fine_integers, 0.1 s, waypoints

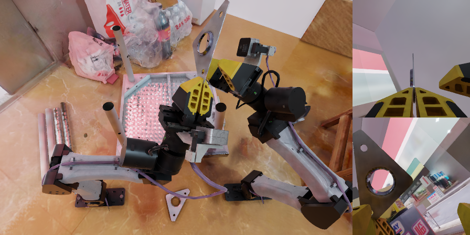R 168 -86 600, 17 79 59, 76 28 -59, 94. L 86 -48 628, 55 -35 76, 9 -88 -47, 2. Camera -145 4 900, 51 -2 -86, -4 -100 0
16821,-8611,59962,-9393,-2571,-8929,9383,8593,-4828,62809,-7866,6409,-27321,193

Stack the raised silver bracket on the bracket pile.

14808,-9201,63363,-8378,-2331,-9238,9399,8084,-4555,63935,-7440,6328,-27559,0
